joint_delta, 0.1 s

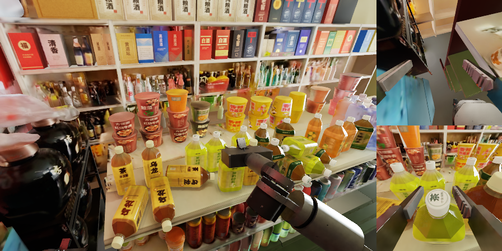R joints 146 -97 36 79 -12 -71 -126, 650 -199 203, 94 10 -34, 11 -99 0, 44. L joints -80 -90 106 -97 22 43 -25, 504 437 -160, 73 2 -68, 1 -100 -2, 78. Torso joints 254. Base. Camera 68 0 604, 89 -4 -46, -4 -100 0

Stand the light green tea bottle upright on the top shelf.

R482506500563492454492511 L500500500500500500500499 B500500500
